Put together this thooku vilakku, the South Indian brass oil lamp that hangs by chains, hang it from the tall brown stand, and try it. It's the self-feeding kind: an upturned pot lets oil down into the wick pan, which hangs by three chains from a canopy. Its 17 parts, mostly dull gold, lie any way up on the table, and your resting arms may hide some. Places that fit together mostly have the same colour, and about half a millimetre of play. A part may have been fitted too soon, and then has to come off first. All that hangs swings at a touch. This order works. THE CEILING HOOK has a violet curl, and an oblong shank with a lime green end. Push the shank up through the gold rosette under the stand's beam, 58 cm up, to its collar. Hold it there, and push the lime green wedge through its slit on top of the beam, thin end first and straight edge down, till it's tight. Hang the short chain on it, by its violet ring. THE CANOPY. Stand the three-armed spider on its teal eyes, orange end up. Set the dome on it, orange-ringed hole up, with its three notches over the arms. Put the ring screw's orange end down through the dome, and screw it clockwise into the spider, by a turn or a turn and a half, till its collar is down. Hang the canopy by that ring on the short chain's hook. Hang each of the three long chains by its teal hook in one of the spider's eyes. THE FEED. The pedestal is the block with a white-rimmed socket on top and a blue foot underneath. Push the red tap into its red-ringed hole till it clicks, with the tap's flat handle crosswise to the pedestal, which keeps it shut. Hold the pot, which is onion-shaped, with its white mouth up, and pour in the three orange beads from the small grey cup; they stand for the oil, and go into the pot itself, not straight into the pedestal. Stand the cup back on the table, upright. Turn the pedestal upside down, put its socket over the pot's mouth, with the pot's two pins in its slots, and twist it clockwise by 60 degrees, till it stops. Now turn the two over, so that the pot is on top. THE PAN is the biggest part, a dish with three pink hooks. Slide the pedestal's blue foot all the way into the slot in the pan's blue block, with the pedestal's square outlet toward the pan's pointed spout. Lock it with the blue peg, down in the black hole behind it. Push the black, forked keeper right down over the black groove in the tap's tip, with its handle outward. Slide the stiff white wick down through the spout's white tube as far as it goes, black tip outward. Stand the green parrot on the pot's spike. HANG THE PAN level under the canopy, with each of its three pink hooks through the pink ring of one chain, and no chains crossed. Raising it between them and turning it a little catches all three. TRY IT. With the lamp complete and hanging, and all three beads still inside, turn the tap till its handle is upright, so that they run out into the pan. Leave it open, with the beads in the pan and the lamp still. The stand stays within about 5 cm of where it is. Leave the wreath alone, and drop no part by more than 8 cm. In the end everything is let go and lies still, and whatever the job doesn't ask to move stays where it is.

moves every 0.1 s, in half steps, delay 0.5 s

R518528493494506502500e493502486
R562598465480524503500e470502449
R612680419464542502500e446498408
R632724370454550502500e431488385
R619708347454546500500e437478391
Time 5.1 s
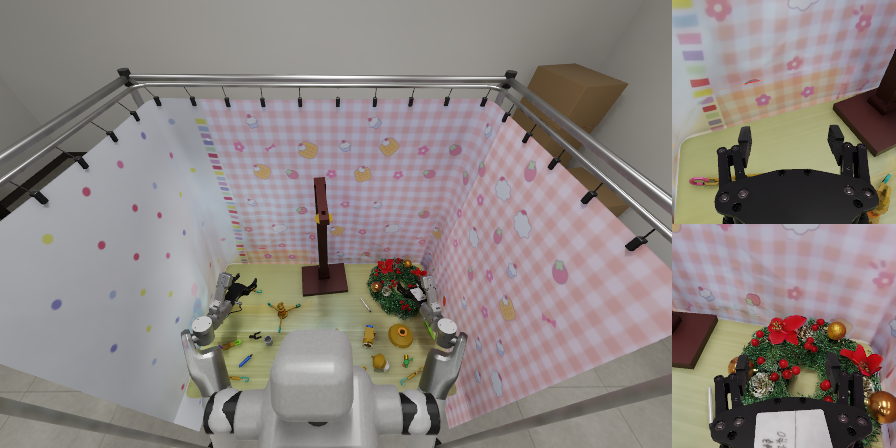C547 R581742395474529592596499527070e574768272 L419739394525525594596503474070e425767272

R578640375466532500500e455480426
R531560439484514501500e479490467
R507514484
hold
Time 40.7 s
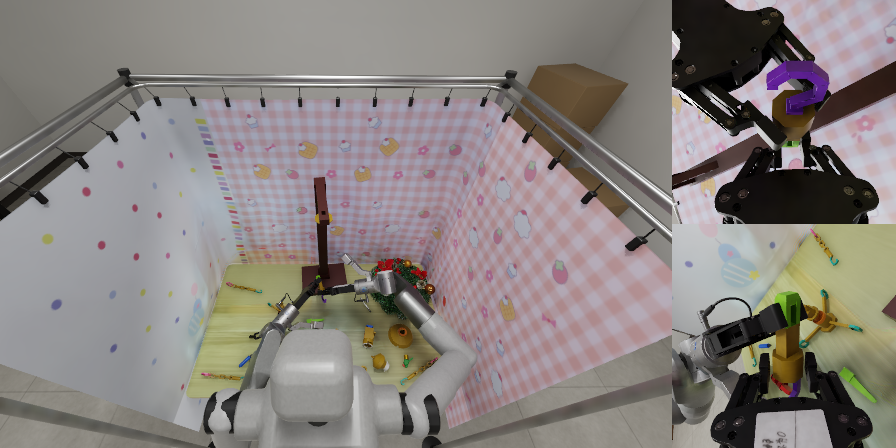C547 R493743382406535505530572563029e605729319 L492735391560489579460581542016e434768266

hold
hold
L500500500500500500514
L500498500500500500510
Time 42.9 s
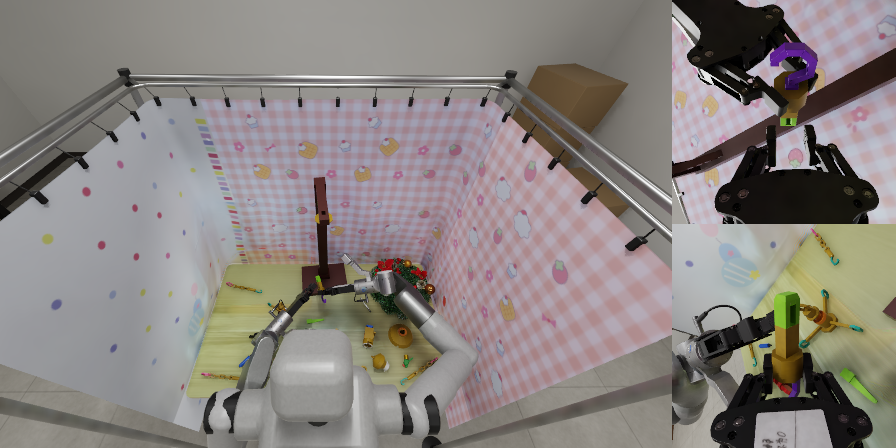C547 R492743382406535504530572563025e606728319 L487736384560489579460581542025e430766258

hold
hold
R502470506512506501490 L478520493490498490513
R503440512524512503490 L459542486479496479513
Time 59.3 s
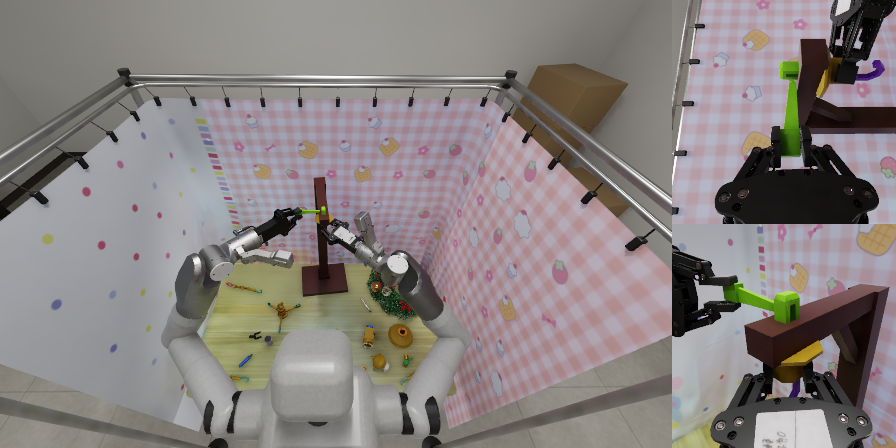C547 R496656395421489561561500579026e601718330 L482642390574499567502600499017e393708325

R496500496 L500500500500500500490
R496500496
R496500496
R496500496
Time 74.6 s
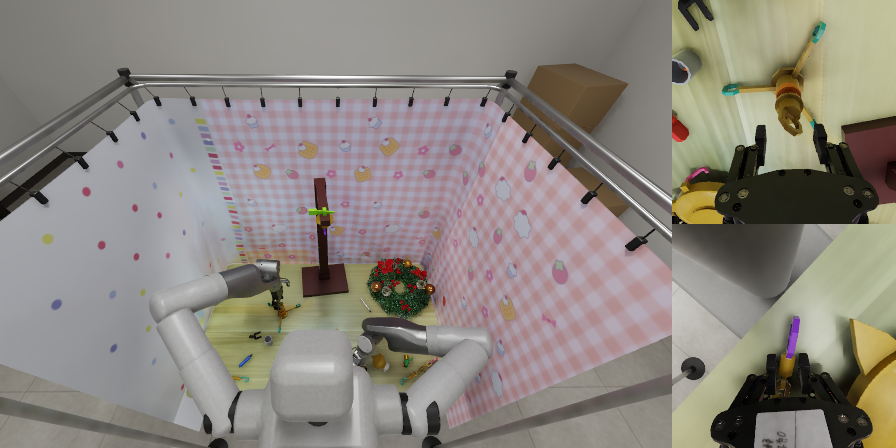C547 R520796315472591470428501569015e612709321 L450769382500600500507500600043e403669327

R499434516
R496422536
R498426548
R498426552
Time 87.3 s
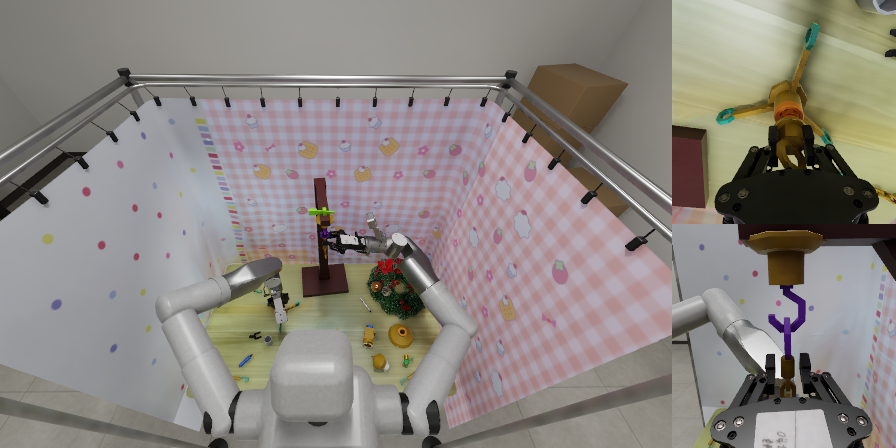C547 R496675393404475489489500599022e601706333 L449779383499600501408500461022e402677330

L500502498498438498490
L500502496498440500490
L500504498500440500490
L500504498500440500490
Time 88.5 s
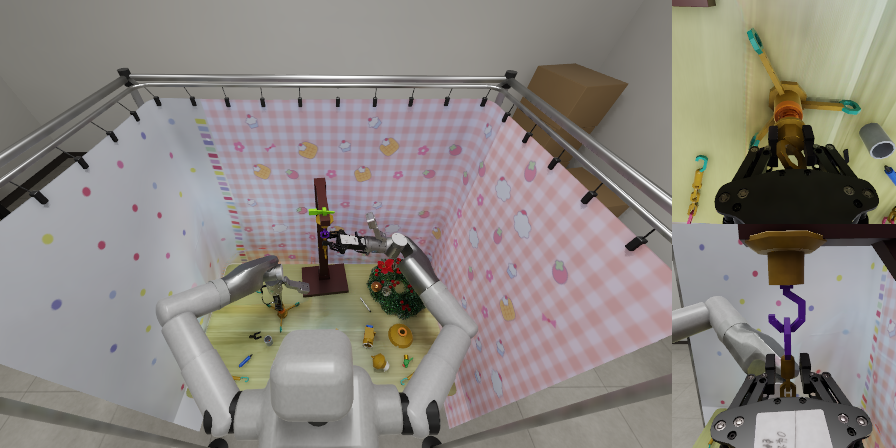C547 R496675393404475489489500599022e601706333 L449778383500600501522501402022e399683330

L492502496500478504490
L492502498500480502490
L494502500500478502490
L494500500498476502490e512478503
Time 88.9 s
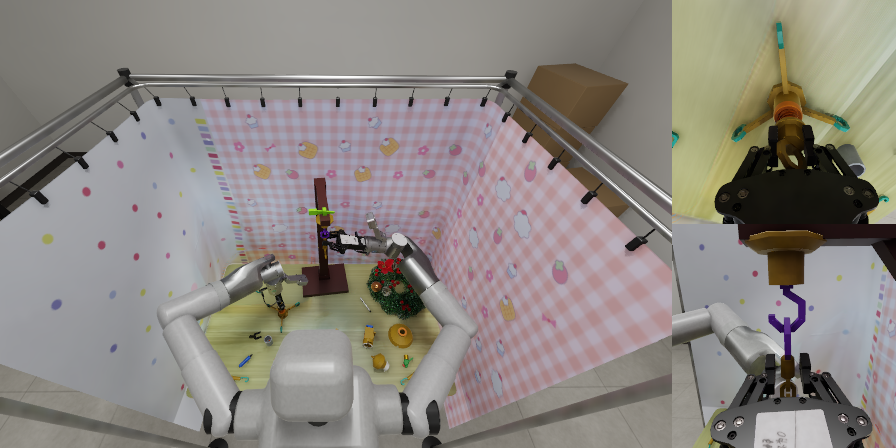C547 R496675393404475489489500599022e601706333 L450778383501600501551500414022e398687329

L494500500498478502490e514472503
L494500500500476502490
L494500500502472502490
L492500502502484502490
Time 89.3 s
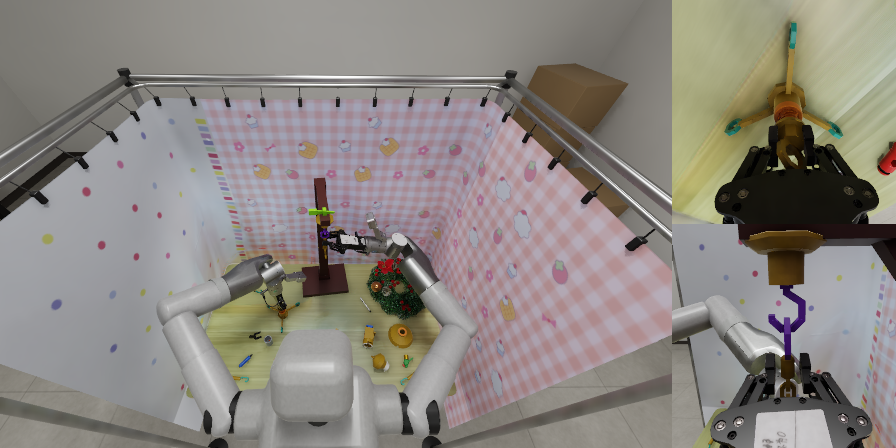C547 R496675393404475489489500599022e601706333 L450778382501600501565500424022e400681330

L494502500e510486502
L496502500e508488502
L496502500
L500500500
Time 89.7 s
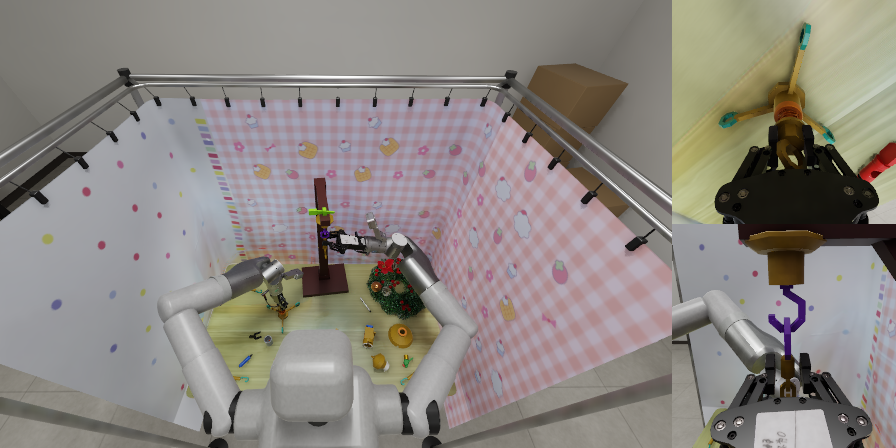C547 R496675393404475489489500599022e601706333 L450778382501600500578499437022e402677330

hold
hold
hold
hold
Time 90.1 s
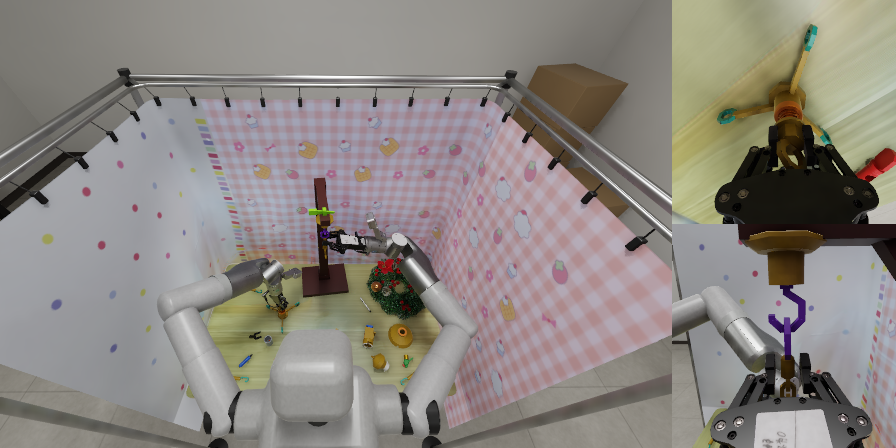C547 R496675393404475489489500599022e601706333 L450778382500600501580500441022e403675330

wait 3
L500494500
L500486500
L500486502
L500492504
L500496502
hold
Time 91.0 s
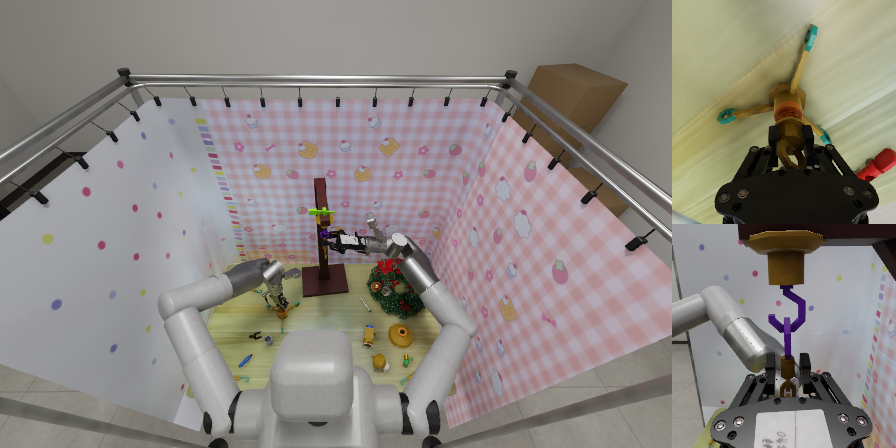C547 R496675393404475489489500599022e601706333 L450778382500600501581500441022e404675331

hold
hold
hold
hold
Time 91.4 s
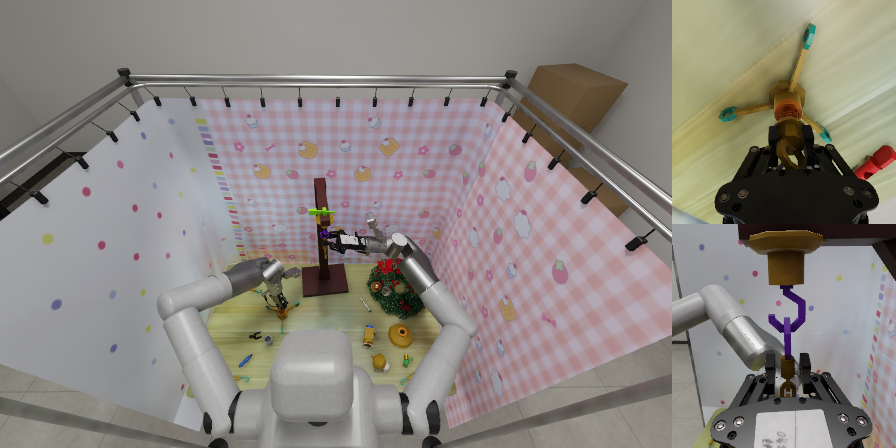C547 R496675393404475489489500599022e601706333 L450776382500600500581500441022e404674330

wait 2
R514504501 L500486500
R526506503 L500470500
R524506507 L502476502
R526506507 L502480502
R526506503 L500480498
R528506507 L500478500e508472492
R520502507 L500486500e510476494
R512500505 L498488502
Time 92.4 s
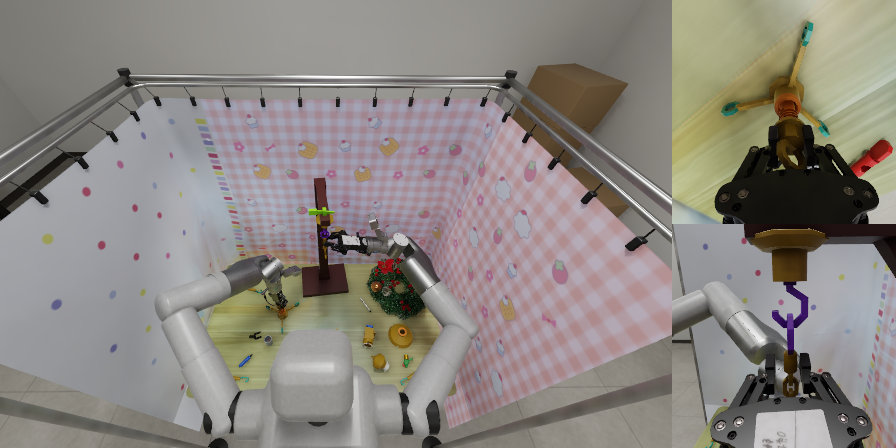C547 R498676393404475489488500599022e602706332 L449773382500600501580501441022e403672329

R508500502 L500490500
R506500502 L502488498
R506500502 L502488498
R506498502 L502488498
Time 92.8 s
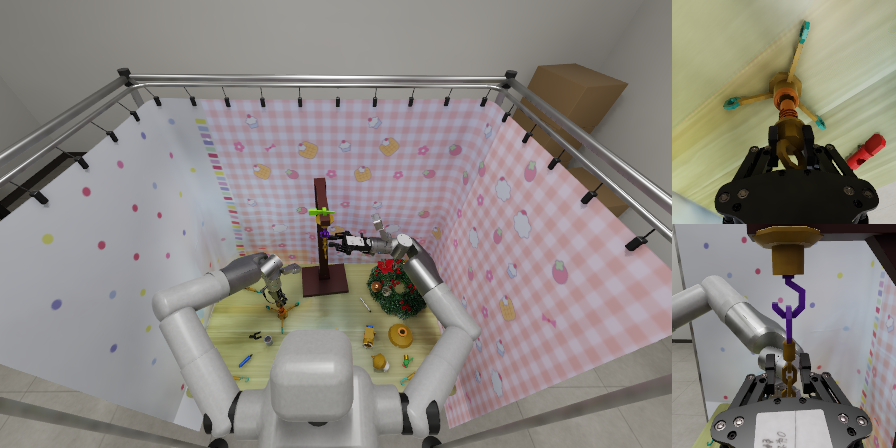C547 R502677393404475489488500599022e603706331 L450769382500600501581500441022e404669328

R504498502 L502490498
L502494500e508486498
Le508488498
hold
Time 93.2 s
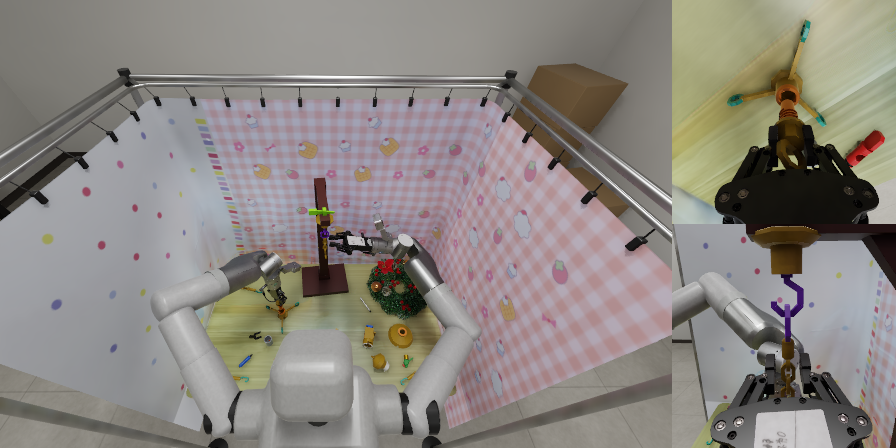C547 R502677393404475489489500599022e603706331 L449767382500600501581501441022e404667327

hold
hold
hold
R510528490506500494533
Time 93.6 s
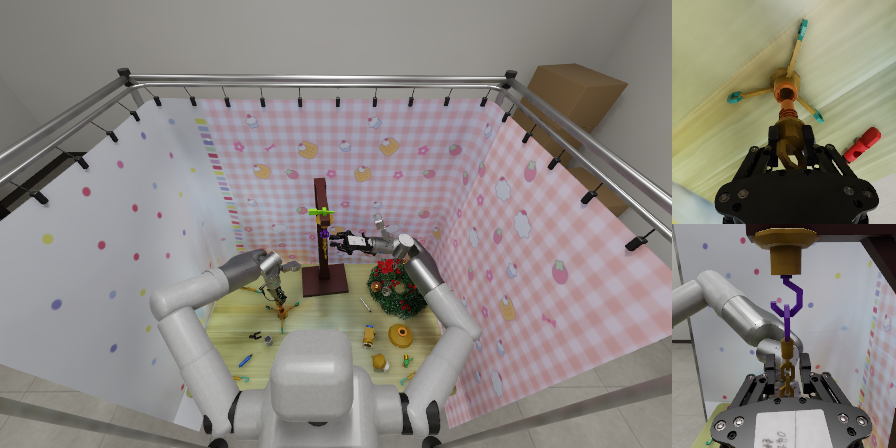C547 R503677394404475489489500599022e603706331 L450765382500600501581500441022e405666327

R519556481513502487533
R521572475515502481522
R513550481509500486506
R515548483509500488500
R517562477513500485500
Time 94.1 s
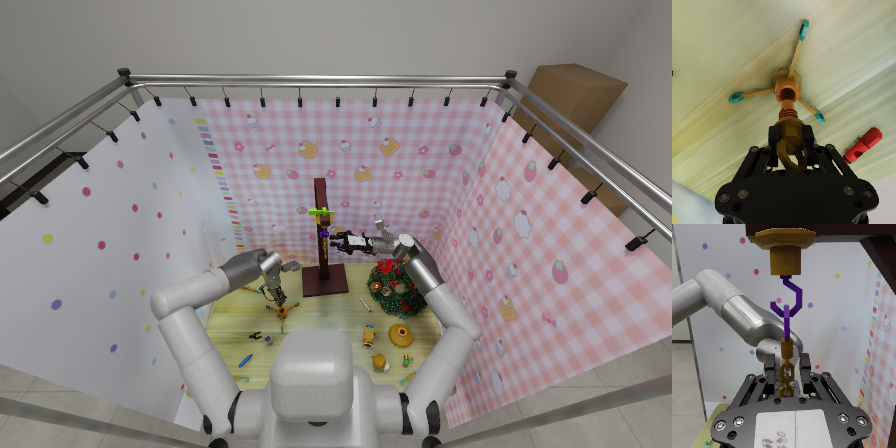C547 R503678393404476489489499599027e604706330 L449765382500600501580501441022e405665327

R523572475515500481500
R515550481511498486500e513512483
R517548483509500488500e513512483
R523558479511500484500
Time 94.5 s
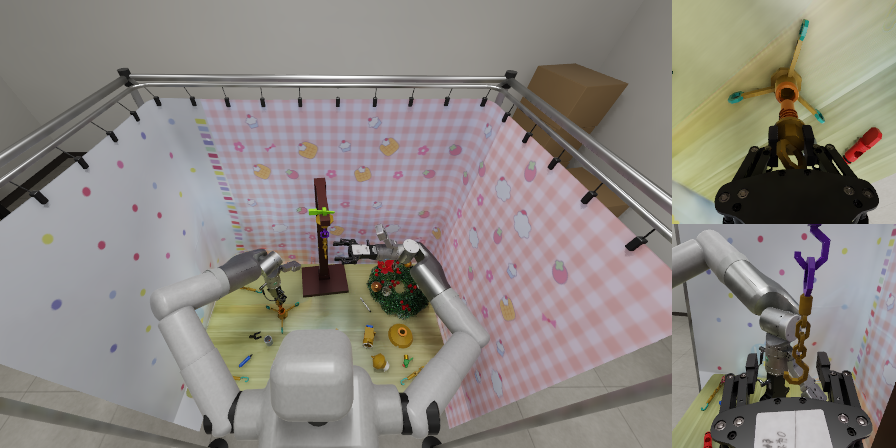C547 R507688390402487489490491599054e608707326 L449765382500600501581501441022e405665327

R529568477511500480500
R519548485507498486500
R521546485507498486500
R529558483511498480500
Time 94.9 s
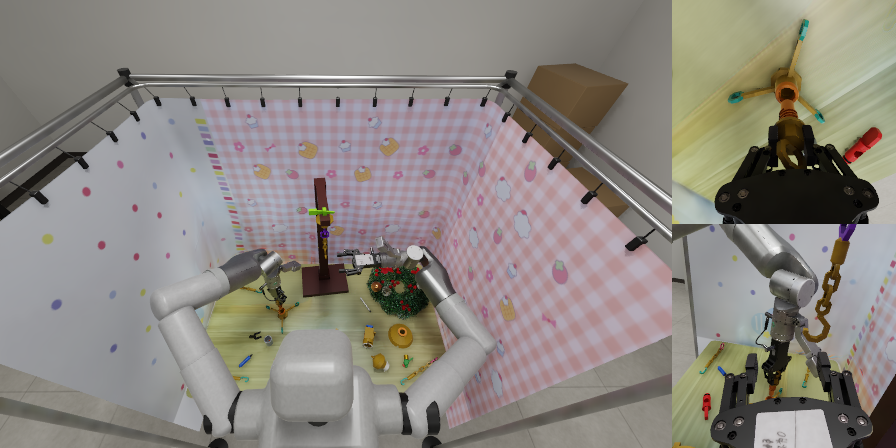C547 R511700386401499488489482598055e611707322 L449765382500600501581501441022e405665327

R537568482511498476500
R525546487507500484500
R527542489505498486500
R537554488505496480500
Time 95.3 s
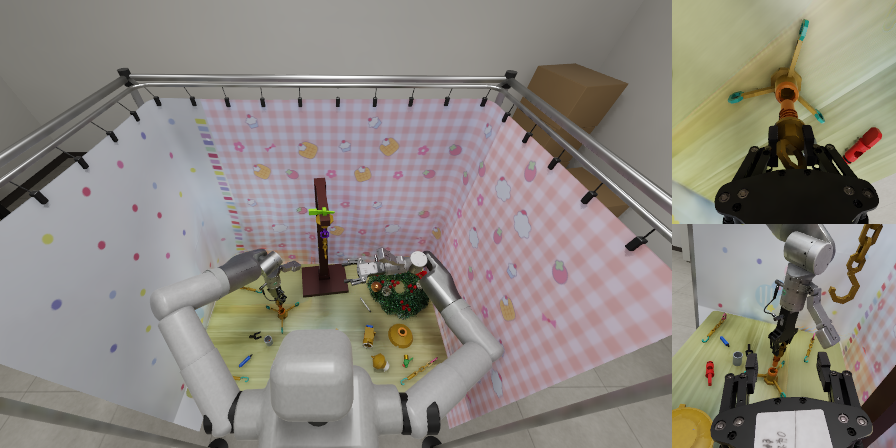C547 R515711382401510488486477596055e615707318 L449765382500600501581500441022e405665327

R545562488507498476500
R530540491505500484500
R533536487503498484500
R543548486505494480500
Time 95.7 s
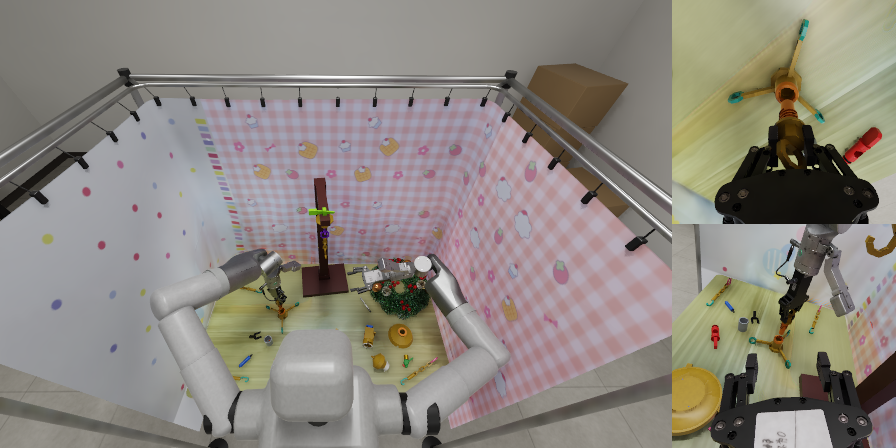C547 R521721379404524489482472594055e617707314 L449765382500600501581500441022e405665327

R551554486505494478500
R534536492503498484500
R536532490501498486500
R547542484501494480500
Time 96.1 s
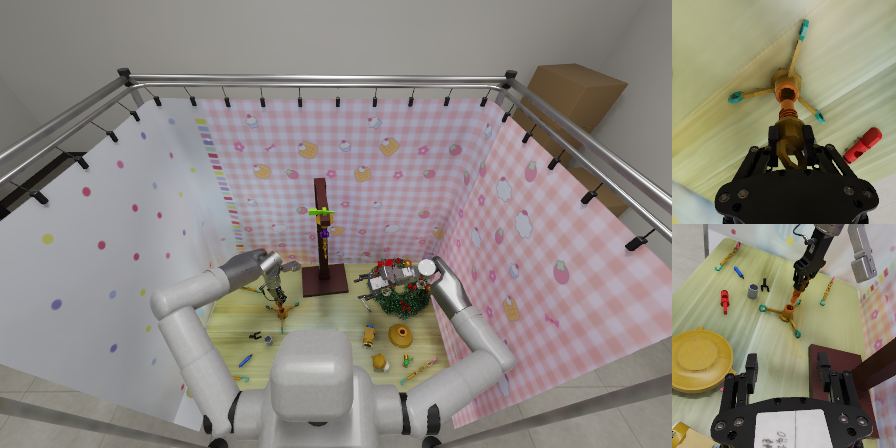C547 R529731377408537489477471593055e619706311 L449765382500600501581500441022e405665327

R555550484501494478500
R538532492503496486500
R540534490501496484500
R551542486501494480500
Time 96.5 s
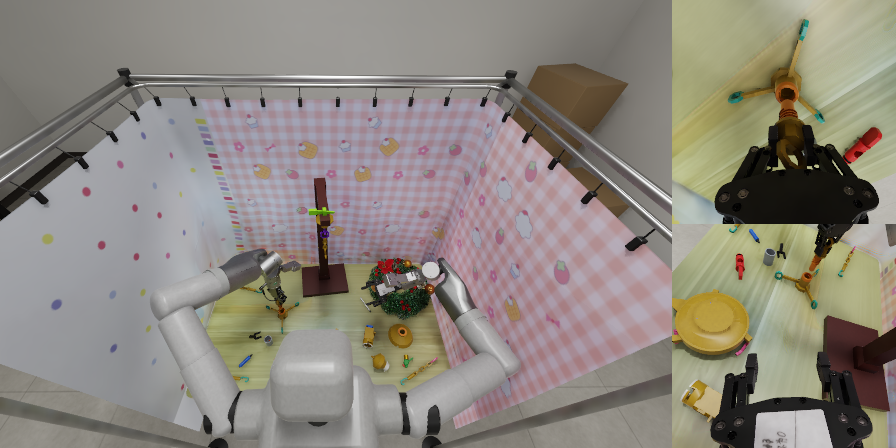C547 R537740375414549487471472591055e620704309 L449765382500600501581500441022e405665327

R559548485499492478500
R540530492499494484500
R538530492499494484500
R545540488501490482500
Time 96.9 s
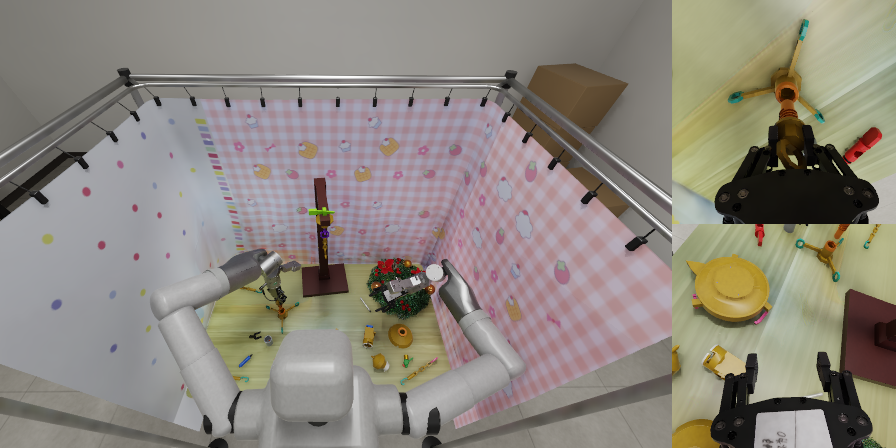C547 R546748373421560485464475590055e621701307 L449765382500600501581500441022e405665327

R555548484499490480500
R534532490499492486500
R536534492499492484500
R545542488499490482500
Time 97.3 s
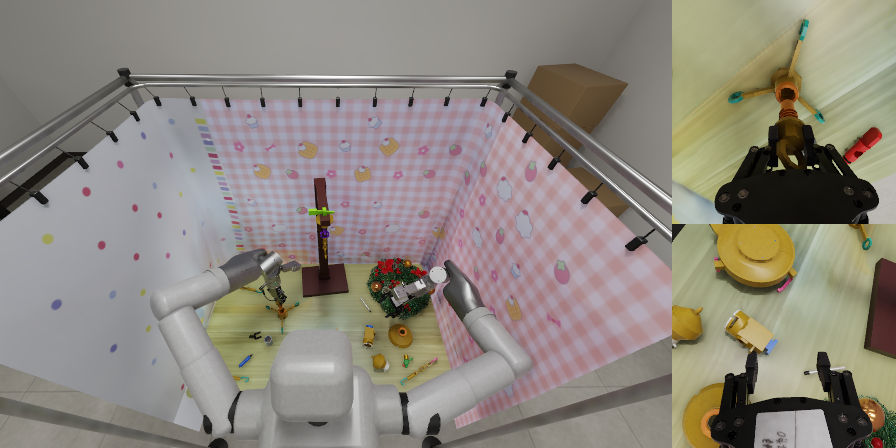C547 R556756370430569482458480588055e621694307 L449765382500600501581500441022e405665327

R549546486497490480500
R534534490497492486500
R528528491499492488500
R528526491499492488500
